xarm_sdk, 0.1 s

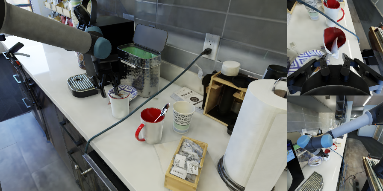R 612 97 82, -13 -57 -81, -99 4 14, 54. Camera 227 -560 545, 56 63 -53, 75 -66 1
arm.set_servo_cartesian([611.7, 96.8, 82.2, 170.6, -34.5, -86.9])
arm.set_gripper_position(537)

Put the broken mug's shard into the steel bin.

arm.set_servo_cartesian([611.1, 95.8, 80.2, 170.2, -34.6, -86.7])
